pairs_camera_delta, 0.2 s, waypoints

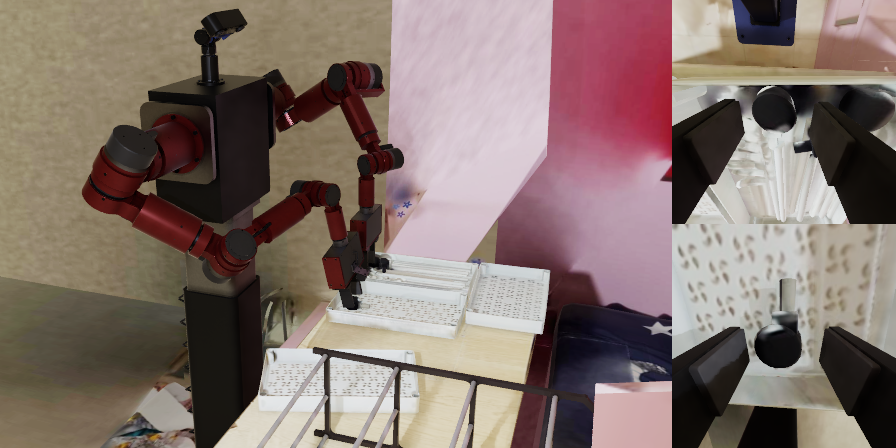R 40 180 1883, 20 91 38, -34 42 -84, 53. L 83 104 2057, 1 94 34, 33 -32 89, 50. Camera 851, 0 -94 -34

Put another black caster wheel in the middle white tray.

R: position x=+0 y=+2 z=+0 grip=-1 | L: position x=-1 y=+4 z=+2 rotation rx=+0.0 ry=+0.0 rz=+0.0 grip=-1
